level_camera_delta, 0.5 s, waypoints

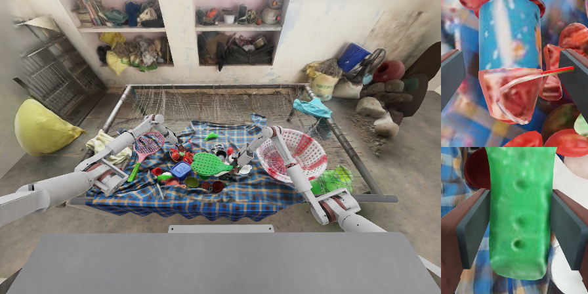R 58 735 417, -41 91 -1, 14 7 99, 41. L -257 813 642, 36 91 18, 45 -1 -89, 66. Base. Camera 840, 0 79 61, 100 0 0

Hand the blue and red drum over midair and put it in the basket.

R604445516502514495459 L506518503500500500460 B500500500
